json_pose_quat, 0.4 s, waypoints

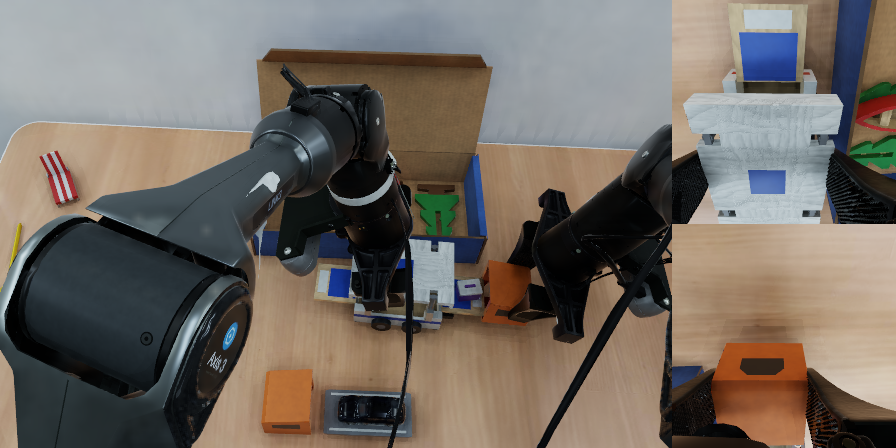R 300 -155 54, 1 32 -95, -100 3 0, 53. L 306 -14 80, 0 -27 -96, 100 -1 0, 74. Camera -30 23 655, 56 4 -83, 7 -100 0
{"right": {"position": [0.300, -0.155, 0.054], "rotation": [0.116, -0.688, 0.708, 0.111], "gripper": 0.053}, "left": {"position": [0.306, -0.014, 0.080], "rotation": [0.096, 0.705, 0.696, -0.095], "gripper": 0.074}}

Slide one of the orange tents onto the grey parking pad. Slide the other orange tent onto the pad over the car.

{"right": {"position": [0.300, -0.154, 0.055], "rotation": [0.115, -0.691, 0.705, 0.111], "gripper": 0.012}, "left": {"position": [0.301, 0.010, 0.082], "rotation": [0.088, 0.693, 0.710, -0.085], "gripper": 0.033}}
